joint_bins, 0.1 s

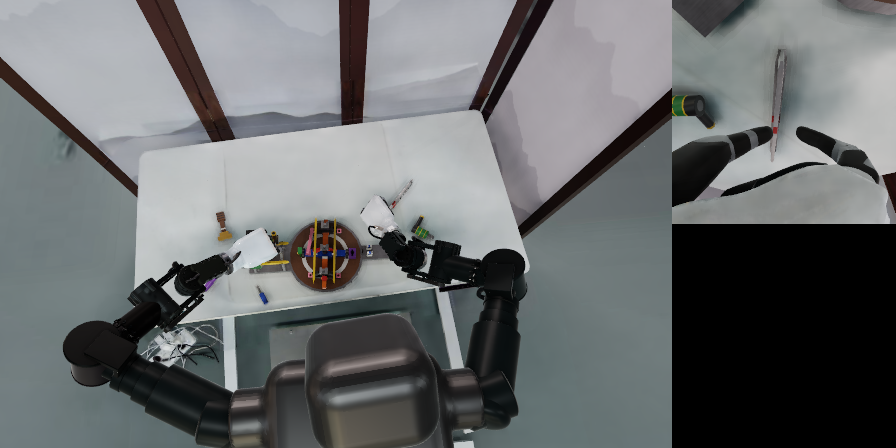R joints 68 -20 -7 79 -122 11 -31, 504 -127 83, 34 -28 -90, 61 79 -2, 18, tips -29 133 182, -35 168 191, -34 130 137, -57 133 135, -75 133 133. L joints -82 61 16 -101 109 12 -15, 373 183 174, -1 -15 -99, 29 -95 14, 20, tips 46 131 180, 53 167 189, 48 129 136, 70 130 131, 89 132 128. Camera 40 19 1244, 36 -2 -93, -8 -100 -2

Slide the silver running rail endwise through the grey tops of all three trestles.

126 130 128 125 127 127 126 47 128 128 128 128 128 128 128 128 128 128 128 128 128 128 128 128 128 128 128 128 128 128 64 128 128 128 128 128 128 128 128 128 128 128 128 128 128 128
